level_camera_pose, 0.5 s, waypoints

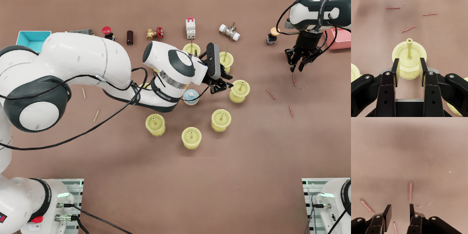R 445 976 531, -1 92 -39, 99 5 9, 32. L 164 918 449, 79 61 0, 1 -1 -100, 31. Camera 1051, -4 95 32, 100 4 0
R611744383499592461599505509032 L541729362579561500501499400031

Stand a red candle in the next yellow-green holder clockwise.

R615749383503591458600500507032 L542731362579561499499499400032
